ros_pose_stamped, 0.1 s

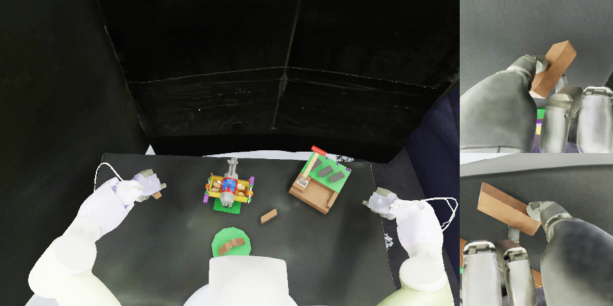R 474 -563 63, 17 -34 -92, -80 -60 7, 23, tips -39 -88 193, -37 -118 193, -18 -81 94, 4 -77 91, 19 -89 78. L 540 313 128, 24 21 -95, 70 -71 2, 21, tips -41 86 193, -40 117 193, -19 77 97, 5 76 97, 19 85 80. Camera 75 38 1285, 47 -2 -88, -2 -100 1
right_pose: {position: {x: 0.4744, y: -0.5633, z: 0.0629}, orientation: {x: 0.880, y: -0.433, z: 0.155, w: 0.119}}
right_gripper: {position: 0.0231}
right_thumb: {thumb_x: -0.0386, thumb_y: -0.0879, thumb_z: 0.1928}
right_index: {index_x: -0.0374, index_y: -0.1180, index_z: 0.1933}
right_middle: {middle_x: -0.0178, middle_y: -0.0809, middle_z: 0.0938}
right_ring: {ring_x: 0.0038, ring_y: -0.0775, ring_z: 0.0911}
right_little: {little_x: 0.0190, little_y: -0.0891, little_z: 0.0776}
left_pose: {position: {x: 0.5403, y: 0.3129, z: 0.1284}, orientation: {x: -0.912, y: -0.377, z: -0.152, w: 0.050}}
left_gripper: {position: 0.0211}
left_thumb: {thumb_x: -0.0409, thumb_y: 0.0863, thumb_z: 0.1925}
left_index: {index_x: -0.0399, index_y: 0.1169, index_z: 0.1930}
left_middle: {middle_x: -0.0192, middle_y: 0.0772, middle_z: 0.0972}
left_ring: {ring_x: 0.0046, ring_y: 0.0759, ring_z: 0.0972}
left_little: {little_x: 0.0186, little_y: 0.0854, little_z: 0.0804}

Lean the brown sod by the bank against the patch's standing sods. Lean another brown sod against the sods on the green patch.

right_pose: {position: {x: 0.4742, y: -0.5633, z: 0.0629}, orientation: {x: 0.880, y: -0.433, z: 0.155, w: 0.119}}
right_gripper: {position: 0.0033}
right_thumb: {thumb_x: -0.0389, thumb_y: -0.0873, thumb_z: 0.1931}
right_index: {index_x: -0.0373, index_y: -0.1178, index_z: 0.1932}
left_pose: {position: {x: 0.5151, y: 0.2936, z: 0.1479}, orientation: {x: -0.927, y: -0.356, z: -0.111, w: 0.027}}
left_gripper: {position: 0.0047}
left_thumb: {thumb_x: -0.0411, thumb_y: 0.0861, thumb_z: 0.1926}
left_index: {index_x: -0.0398, index_y: 0.1168, index_z: 0.1930}
